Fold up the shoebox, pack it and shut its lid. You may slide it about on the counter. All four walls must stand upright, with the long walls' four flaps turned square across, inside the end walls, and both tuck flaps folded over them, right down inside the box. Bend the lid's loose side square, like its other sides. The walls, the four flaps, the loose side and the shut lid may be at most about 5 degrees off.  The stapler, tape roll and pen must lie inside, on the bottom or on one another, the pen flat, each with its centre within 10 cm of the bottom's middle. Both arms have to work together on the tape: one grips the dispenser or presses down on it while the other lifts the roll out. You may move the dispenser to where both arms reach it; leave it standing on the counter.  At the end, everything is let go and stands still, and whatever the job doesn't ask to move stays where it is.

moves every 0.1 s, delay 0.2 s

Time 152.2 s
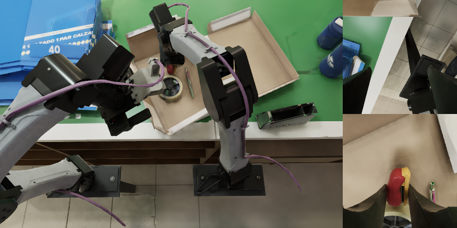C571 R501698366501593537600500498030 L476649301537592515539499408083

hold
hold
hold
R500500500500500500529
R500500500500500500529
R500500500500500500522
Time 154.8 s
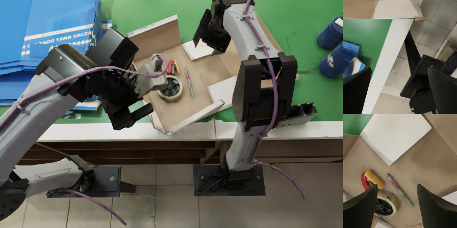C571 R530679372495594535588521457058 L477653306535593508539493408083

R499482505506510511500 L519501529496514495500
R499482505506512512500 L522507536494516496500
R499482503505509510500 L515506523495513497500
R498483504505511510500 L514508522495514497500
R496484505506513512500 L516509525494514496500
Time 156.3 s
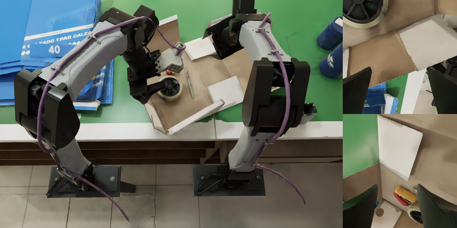C571 R534683378484588545539547421058 L485672326535592480513474404083

R495512505501501504500 L501494498502502497500
R495516503500500503500 L501494498502502498500
R495516501 L501494498502501498500
R495513501 L501495498
R496508501 L501496498
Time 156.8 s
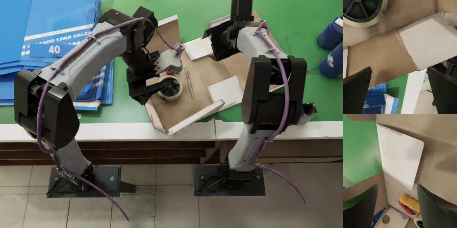C571 R534688381484586548532551420058 L484673326535591480512474404083

R496508501 L501498499
R496508501
R496509501
R496509500
R496506500
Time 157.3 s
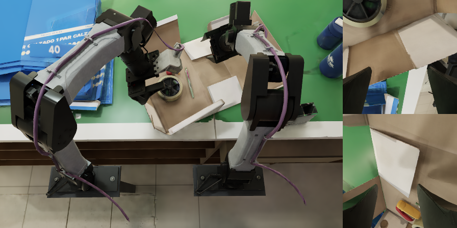C571 R534692381484586548532551420058 L484671326537591481512476404083

R496503500
R496501500
R496500500
R496500500
R497500500
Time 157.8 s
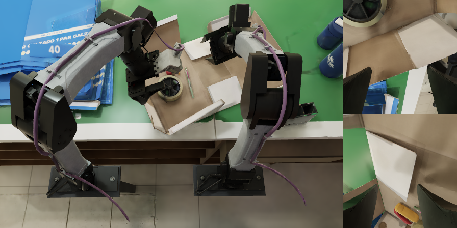C571 R534694381483586548532551420058 L484671326537591481512476404083

R498500500
hold
hold
hold
hold
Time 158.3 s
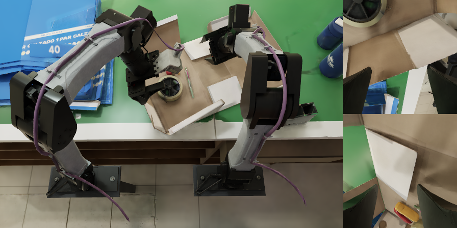C571 R533694381482586548532551420058 L484671326537591481512476404083

L500503501
L501506501
L502509501
L501511500
L500511500
L500510500
L500508499
L500508499
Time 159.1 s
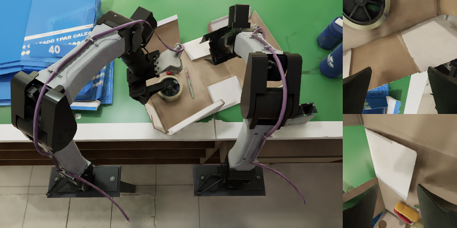C571 R533694381482586548532551420058 L485673327537591483511477403083

L500508499
L500508499
L500508499
L500508499
L500508499
L500508499
R499500503 L501508500496495501500
R498500506 L502507501494490500500
R497500509 L503507501493485499500
R497499512 L506507501492482498500
R497495516 L506507500491481498500
R498492518 L505507499490480499500
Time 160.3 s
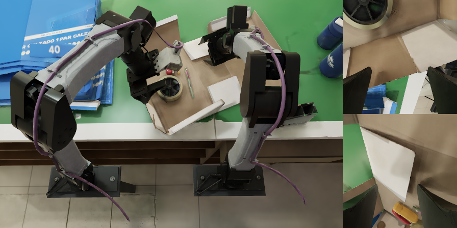C571 R532696381481587546532550420058 L486673328540590484519475405083

R499492515 L504508497490481500500
R500492511 L502508496490482501500
R500487512 L501508495491483501500
R500482514 L500507494491484502500
R499477517 L498507494492484503500
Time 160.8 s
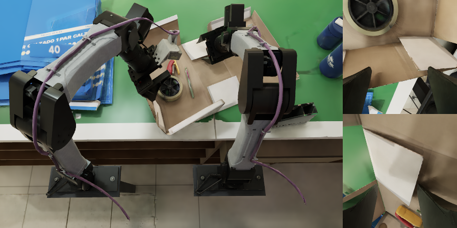C571 R530697383481587546532550420058 L490672329549586488536467413083

R498475519 L497507494492484503500
R496474523501500499500 L495507495494488504500
R495472527500500498500 L493507496495492505500
R494472531497501497500 L492507497496495506500
R494473532496501495500 L491507498497496506500
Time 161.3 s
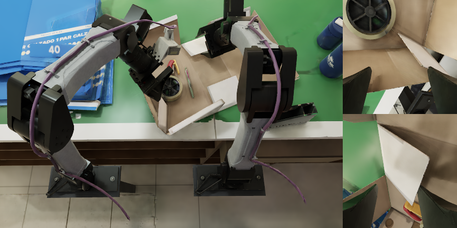C571 R529691386480588543533548418058 L492672329553584490547461421083

R498480527499501496500 L491507498497496505500
R498483526500501496500 L491507498498497505500
R500486522497502496500 L492507498498497505500
R498486523498502496500 L492507498498497505500
R499489519500501496500 L492507498498498505500
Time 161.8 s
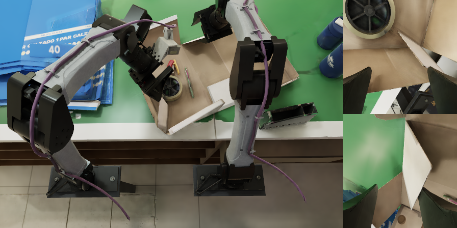C571 R525685394483592535535539415058 L492672329553584490549460422083

R500490517502501497500 L492507498498498505500
R501491515502501498500 L492507498498498505500
R501491514502502498500 L492507499498498505500
R500492514502501498500 L492507499498498505500
R499492514 L492507499498498505500
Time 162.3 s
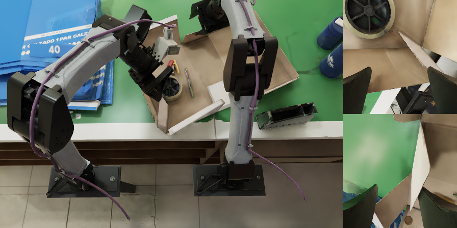C571 R524683399485594532535535413058 L492672329553584490549459423083

R499493513 L492506499499498505500
R500493510 L492507499499498505500
R501494508 L492507499498498505500
R502494506 L492507499498498505500
R503495505 L492507499498498505500
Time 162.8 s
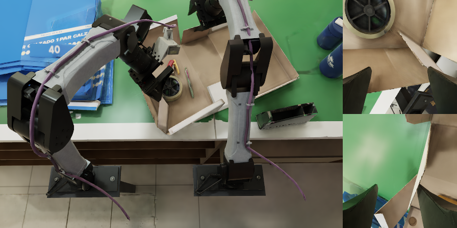C571 R522682402485594532536535413058 L492672329553584490549459423083

R503495505 L492506499499498505500
R503495504 L492506499499498505500
R502496504 L492507499499498505500
R502498502 L492507499498498505500
R501499501 L492507499498498505500
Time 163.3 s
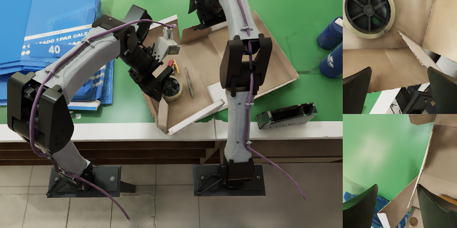C571 R523681403486593533536536414058 L492672329553584490549459423083

L492507499499498505500
L492507499499498505500
L492507499498498505500
R504490492 L493502497498501509500
R507480484 L495497497497503513500
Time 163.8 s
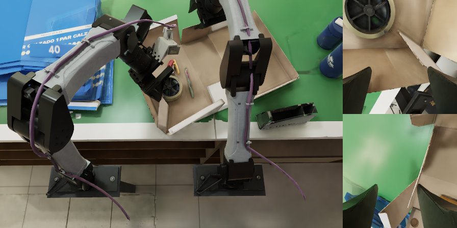C571 R523681404487593534535536414058 L492672329553584490549459423083

R509468478 L502495493498502511500
R511453476 L514493491501501506500
R514450471500500499526 L520493481502500503500
R519457465497500497526 L523492472501499501500
R516469476499500497515 L516492477
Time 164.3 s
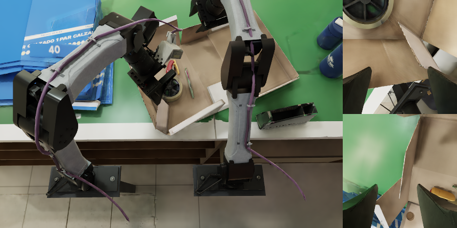C571 R524677397488595528535530412064 L492672325543589485553462425083

R517480475499499496500 L515490483503497499476
R518489467496499495500 L516488486505497498476
R522494457492499495500 L518489483505497499486
R518491469495499496500 L514488487504498498500
R519492468496499496500 L513490490507501500476
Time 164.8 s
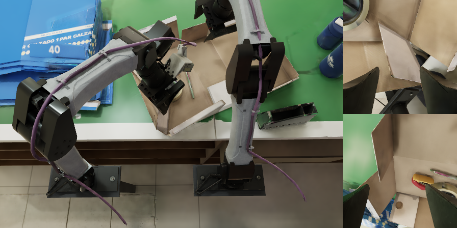C571 R529673385492598518536520409084 L498673316539591485555464425060

R519495463494498495500 L514491491510503502476
R521497456492498494500 L517491488512506503486
R518493468495499495500 L512490493510505501500
R518494467495499495500 L510490497511504499500
R519497462494499495500 L510489499513504497500
